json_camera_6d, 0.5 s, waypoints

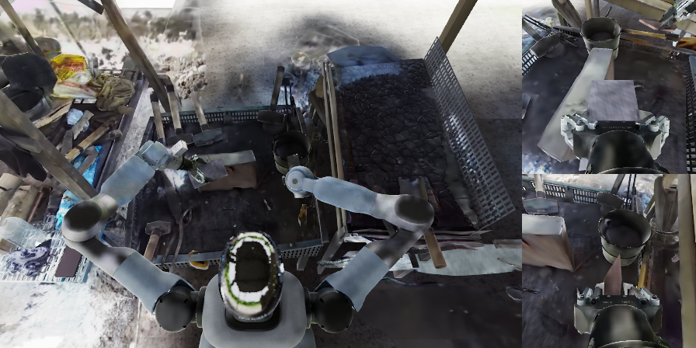R 134 20 1278, 1 1 100, 98 -20 -1, 40. L -230 -8 1304, 57 23 79, 39 78 -50, 100. Camera 1816, 0 -56 -83
{"right": {"position": [0.134, 0.020, 1.278], "rotation": [-0.203, -0.979, 0.009, 0.979, -0.203, -0.010], "gripper": 0.040}, "left": {"position": [-0.230, -0.008, 1.304], "rotation": [0.728, -0.589, -0.350, 0.387, 0.775, -0.500], "gripper": 0.100}}

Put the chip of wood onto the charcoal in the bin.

{"right": {"position": [0.177, -0.016, 1.251], "rotation": [-0.128, -0.992, -0.024, 0.991, -0.126, -0.053], "gripper": 0.000}, "left": {"position": [-0.233, -0.064, 1.321], "rotation": [0.714, -0.623, -0.320, 0.435, 0.753, -0.494], "gripper": 0.059}}
